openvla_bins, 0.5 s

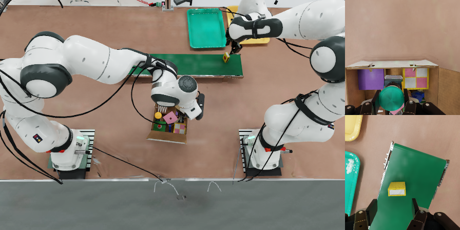R 325 -377 1132, -2 32 95, 31 90 -30, 60. L 46 -1 1048, -2 32 95, -12 94 -32, 40. Camera 1124, 1 -33 -95

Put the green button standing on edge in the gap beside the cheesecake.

128 128 128 128 128 128 172 128 128 128 128 128 128 72
